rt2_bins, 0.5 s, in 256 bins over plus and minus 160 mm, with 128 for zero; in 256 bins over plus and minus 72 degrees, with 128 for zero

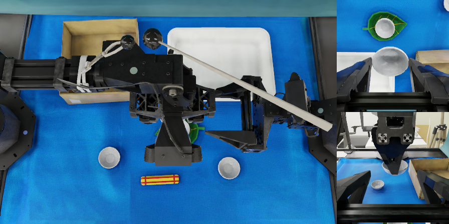R 0 -81 222, 1 100 2, 100 -1 -1, 70. L 1 -2 209, 0 -1 -100, -2 100 -1, 55. Camera -167 5 798, 28 0 -96, 2 -100 0

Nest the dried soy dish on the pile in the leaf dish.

0 128 70 130 129 128 127 0 139 124 96 128 128 147 203
